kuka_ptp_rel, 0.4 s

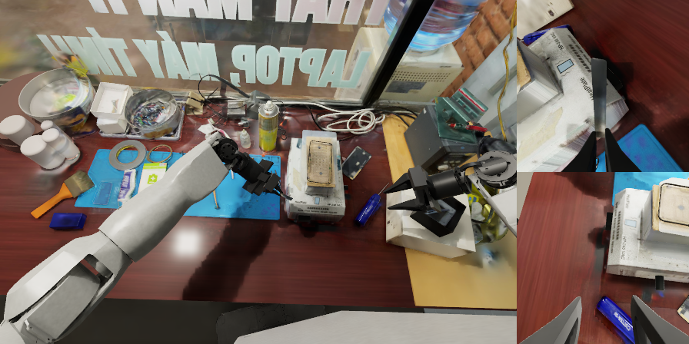R joints 32 -43 -19 117 -1 -11 78, 337 -331 217, 14 68 -72, 98 -18 2, 39. L joints 38 28 -65 -82 0 -20 72, 450 -73 133, -44 -63 -65, -62 73 -29, 7. Torso joints -189. Base. Head -12 62. Camera 170 47 818, 46 -10 -88, -21 -98 0

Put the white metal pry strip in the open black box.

R: PTP_REL {A1 -3.39, A2 6.25, A3 3.35, A4 -1.76, A5 -6.58, A6 3.08, A7 -0.90}
R: GRIP(39.7)
L: PTP_REL {A1 -5.41, A2 1.24, A3 4.29, A4 -2.82, A5 10.21, A6 5.52, A7 -3.66}
L: GRIP(0.0)
